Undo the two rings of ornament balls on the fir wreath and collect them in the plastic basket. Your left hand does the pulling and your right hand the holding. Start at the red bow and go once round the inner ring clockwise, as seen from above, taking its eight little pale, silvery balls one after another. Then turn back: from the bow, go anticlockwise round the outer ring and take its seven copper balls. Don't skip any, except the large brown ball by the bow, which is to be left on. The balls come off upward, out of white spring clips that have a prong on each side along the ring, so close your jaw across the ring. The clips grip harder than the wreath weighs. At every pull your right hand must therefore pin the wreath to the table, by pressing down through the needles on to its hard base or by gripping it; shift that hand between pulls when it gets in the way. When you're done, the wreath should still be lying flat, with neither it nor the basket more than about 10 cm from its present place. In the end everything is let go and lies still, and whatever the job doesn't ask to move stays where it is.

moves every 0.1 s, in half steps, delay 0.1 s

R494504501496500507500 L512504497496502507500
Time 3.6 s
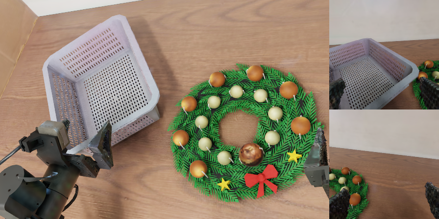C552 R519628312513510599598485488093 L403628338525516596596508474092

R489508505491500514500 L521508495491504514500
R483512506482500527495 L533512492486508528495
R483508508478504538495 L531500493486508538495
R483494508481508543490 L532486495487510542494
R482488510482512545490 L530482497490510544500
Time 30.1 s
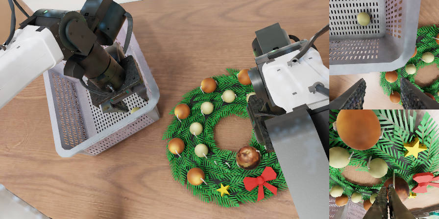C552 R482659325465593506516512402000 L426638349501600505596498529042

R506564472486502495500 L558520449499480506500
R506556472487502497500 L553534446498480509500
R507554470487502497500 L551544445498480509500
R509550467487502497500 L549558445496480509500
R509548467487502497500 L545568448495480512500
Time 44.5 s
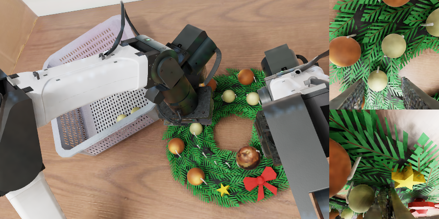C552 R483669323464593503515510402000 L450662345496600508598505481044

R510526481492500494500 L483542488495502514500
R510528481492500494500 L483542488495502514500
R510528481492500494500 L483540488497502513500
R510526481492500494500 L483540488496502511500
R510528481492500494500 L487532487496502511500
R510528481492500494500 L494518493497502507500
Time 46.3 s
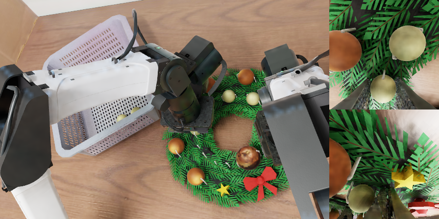C552 R483669323464593503515510402000 L447667343489599506597512480028

R510528481492500494500 L507482504499500496490
R510528481492500494500 L507466504499498496495
R510528481492500494500 L510450506499500496495
R512528481492500494500 L512430509503498493495
R512528481492500492500 L515414511504498491505
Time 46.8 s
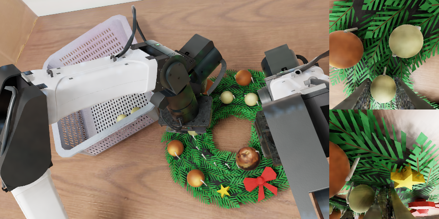C552 R482669323463593504515510402000 L447665343487599504597514479027

R512528483492500492500 L510428508504500491500
R512526483492500492500 L518444516509500488500
R512526483492500492500 L516460515507500488500
R512528483492500492500 L513466511506500490500
R512528483492500492500 L513466511506498490500
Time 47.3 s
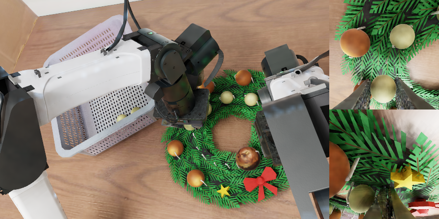C552 R482669323463593504515510402000 L447659343486599503597514479027

R512528483492500492500 L513466511506498490500
R512528483492500492500 L512470509506498490500
R512526483492500492500 L508482506504498493500
R512526483492500492500 L502494501
R512528483492500492500 L500500500
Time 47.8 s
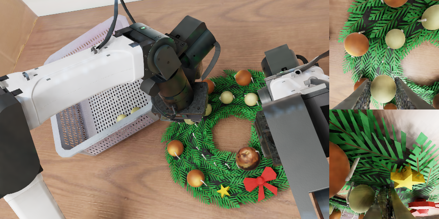C552 R482669323463593504515510402000 L448655344491599506597510480027

R512526483492500492500
R512526483492500492500
R512528483492500492500
R512526483492500492500 L493482504
R512526483492500492500 L485464508
R512526483492500492500 L475442516500498498500
R512528483492500492500 L466432529
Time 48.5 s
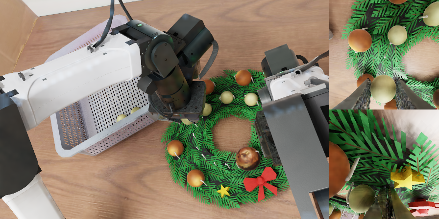C552 R482669323463593504515510402000 L446651343490599504598511481027

R512528483492500492500 L453436536503498495500
R512526483492500492500 L447446537
R512526483492500492500 L437462538499502496500
R512528483492500492500 L433470538
R512526483492500492500 L429482539
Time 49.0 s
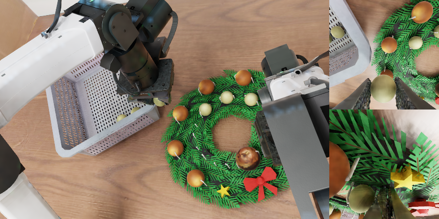C552 R482669323463593504515510402000 L436641350492600505599509486027

R512526483492500492500 L431488539498506499500
R512528483492500492500 L429496537498506499500
R512528483492500492500 L429502539497506497500
R512528483492500492500 L431514537497506497500
R512528483492500492500 L431524537498506499500
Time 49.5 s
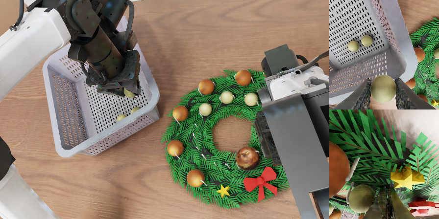C552 R482669323463593504515510402000 L418639359493600503599507489027

R512526483492500492500 L437540538498506499500
R512526483492500492500 L438554531496506499500
R512528483492500492500 L442576522490506500500
R512526483492500492500 L445598511484506502500
R512526483492500492500 L456614504482506500500
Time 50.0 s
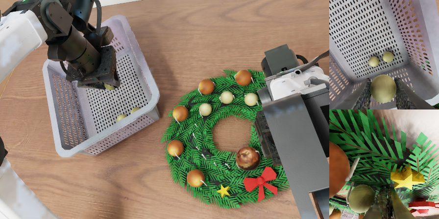C552 R482669323463593504515510402000 L405643369495600509599505491027

R512528483492500492500 L463618499482504500500
R512526483492500492500 L473618490484504500500
R512528483492500492500 L482614484484504500500
R512526483492500492500 L491594478484504500500
R512528483492500492500 L494578477484504500500
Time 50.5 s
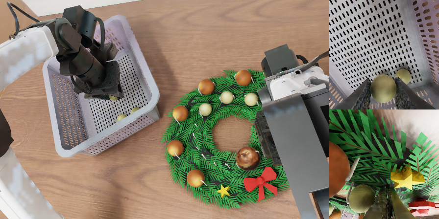C552 R482669323463593504515510402000 L400658372496600507599505491027

R512528483492500492500 L495568479486504501500
R512526483492500492500 L495558479486502501514
R512526483492500492500 L494552475486502501512
R512528483492500492500 L494536477486502501507
R512528483492500492500 L494524477486502501500
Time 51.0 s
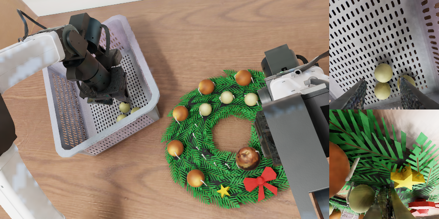C552 R482669323463593504515510402000 L400662371496600506599504490040

R512526483492500492500 L495502479488502501500
R512528483492500492500 L496482484490502500500
R512526483492500492500 L497482497
R512526483492500492500 L498486509
R512528483492500492500 L499496504
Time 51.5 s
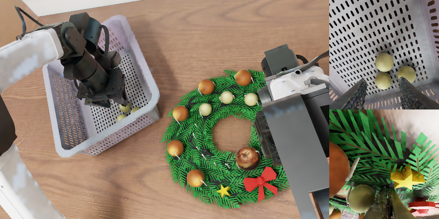C552 R482669323463593504515510402000 L400660369496600501599505490040

R512528483492500492500
R512526483492500492500
R512526483492500492500
R512528483492500492500
R512528483492500492500
R512528483492500492500
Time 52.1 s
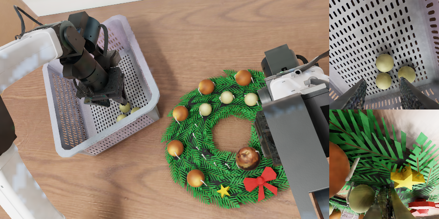C552 R482669323463593504515510402000 L400660369496600501599504489040

R512526483492500492500
R512526483492500492500
R512528483492500492500
R512528483492500492500
R512526483492500492500 L506482499500504500500
R512528483492500492500 L514462497500510500500
R512528483492500492500 L530442497502518500500
R512526483492500492500 L544430496504524499500
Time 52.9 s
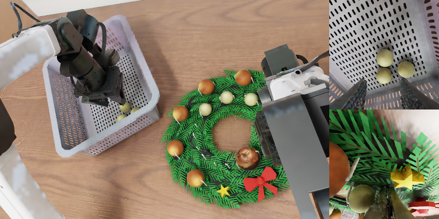C552 R482669323463593504515510402000 L400657368496600499599504487040

R512528483492500492500 L562434494504530499500
R512526483492500492500 L571440489503532497500
R512528483492500492500 L577452486501530498500
R512528483492500492500 L578458484500530498500
R512526483492500492500 L584466482502530500500
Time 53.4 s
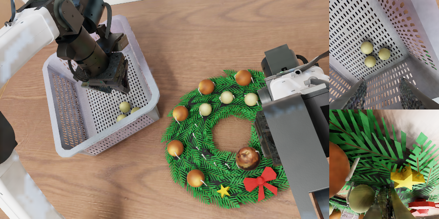C552 R482669323463593504515510402000 L411644366496600499595503470040

R512526483492500492500 L586472482502530500500
R512528483492500492500 L587482477500528498500
R512528483492500492500 L587490477500528498500
R512526483492500492500 L587504477498528500506
R512528483492500492500 L589516475494528501506
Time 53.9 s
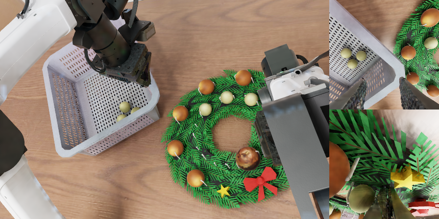C552 R482669323463593504515510402000 L430636361498600503587503450042

R512528483492500492500 L587534475492528502500
R512526483492500492500 L584550474491528504500
R512526483492500492500 L578566473491528504500
R512528483492500492500 L575572478493528504500
R512528483492500492500 L563586481495528503500
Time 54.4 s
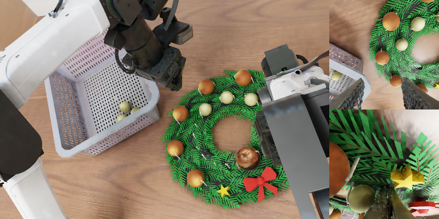C552 R482669323463593504515510402000 L444639357499600502577502436045

R512526483492500492500 L551600480493530504500
R512528483492500492500 L529608477489526507500
R512528483492500492500 L512612473486520510500
R512528483492500492500 L504602472486516511500
R512528483492500492500 L500578473488512509500
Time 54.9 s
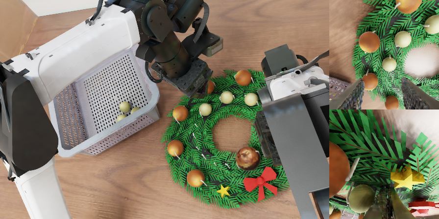C552 R482669323463593504515510402000 L453652358502600504567502425045

R512526483492500492500 L500570473490508509500
R512526483492500492500 L498570476490506509500
R512528483492500492500 L496572474490504509500
R512528483492500492500 L496572474488504509500
R512526483492500492500 L496564472488504509500
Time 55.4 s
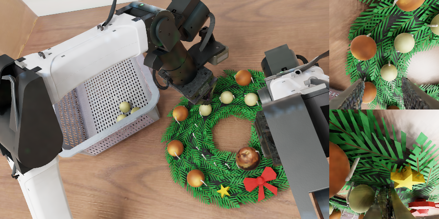C552 R482669323463593504515510402000 L454657358502600504565502424045

R512526483492500492500 L496562474490504509500
R512528483492500492500 L496562474490504509500
R512526483492500492500 L494564475490504509500
R512528483492500492500 L494564473488504509500
R512526483492500492500 L494558473488504509500
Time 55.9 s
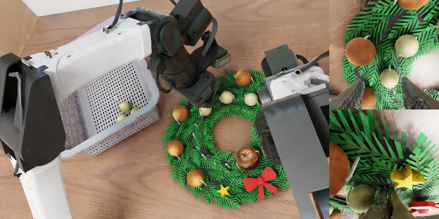C552 R482669323463593504515510402000 L454661358502600504565502424045

R512526483492500492500 L494554473490502509500
R512528483492500492500 L494550475490502509500
R512528483492500492500 L494548473490502509500
R512528483492500492500 L494546475490502509500
R512526483492500492500 L494546475490502509500
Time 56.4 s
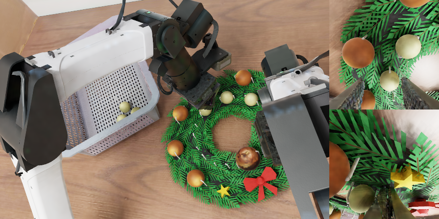C552 R482669323463593504515510402000 L454662357501600503565502424045

R512526483492500492500 L495538479492502508500
R512528483492500492500 L497522486495502505500
R512526483492500492500 L501508496
R512526483492500492500
R512528483492500492500
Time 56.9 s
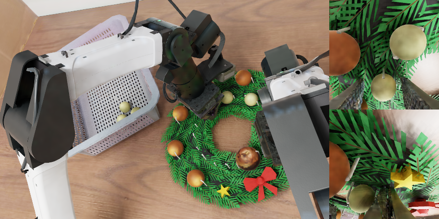C552 R482669323463593504515510402000 L453667354498600499563501423045

R512528483492500492500
R512526483492500492500
R512526483492500492500 L500500500500500500495
R512526483492500492500 L498500500500500500495
R512528483492500492500 L498500500500500500490
R512526483492500492500 L498500500500498500490
R512526483492500492500 L498498500500498500490
R512528483492500492500 L500498500500500500490
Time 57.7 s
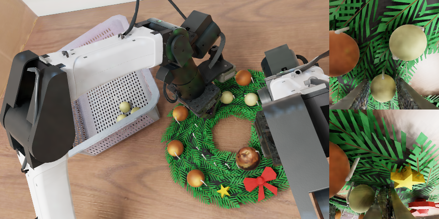C552 R482669323463593504515510402000 L453667354498600499563501423031

R512528483492500492500 L501492504500500500490
R512526483492500492500 L503484505500500500490
R512526483492500492500 L503468505500500500495
R512528483492500492500 L506452507501500498495
R514528482492500492500 L509430510503500497495
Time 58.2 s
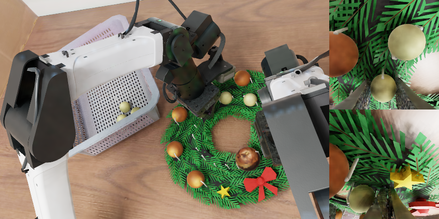C552 R482669322463593503515510402000 L452667353496600497563500423028

R514528482492500492500 L512410516507500494505
R514528482492500492500 L514422517508500492500
R514528482491500490500 L512442516510500491500
R514528482491500490500 L514448517512500491500
R514526482494500491500 L512450516510500491500
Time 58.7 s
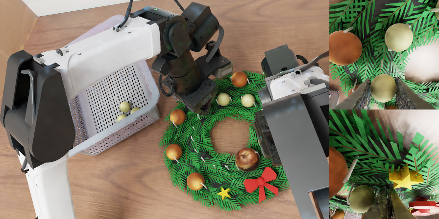C552 R482669322462593503515510402000 L452662353494600495563500423028

R514528482492500492500 L512450516510500491500
R516528482491500490500 L512450516512500491500
R516528482491500490500 L511458514510500491500
R514526482494500491500 L506472509507500494500
R514526482494500491500 L503490503
R516528482491500490500
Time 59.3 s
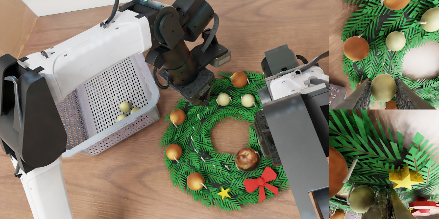C552 R482669322462593503515510402000 L454655355499600500563501423028

R516528482491500490500 L498504499
R514528482491500490500 L500504500
R514528482492500492500
R514526482494500491500
R514528482491500490500
R516528482491500490500
R514528482491500490500
R514528482493500489500
R514526482494500491500
R516528482491500490500 L488486501498504500500
R516528482491500490500 L476468504498508500500
R514526482494500491500 L463450511500516498500
R514526482493500489500 L453434517503522495500
R516528482491500490500 L442424522504526493500
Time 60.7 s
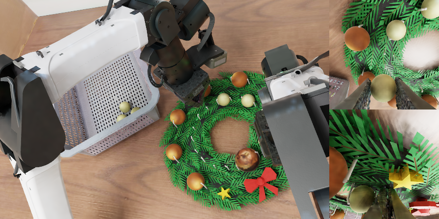C552 R482669322462593503515510402000 L450652354496600496560500420028

R516528482491500490500 L438424523504530491500
R514526482494500491500 L433436522504532491500
R514526482493500489500 L428448519502534491500
R514528482491500490500 L424460516502534491500
R514528482491500490500 L421468515500536492500
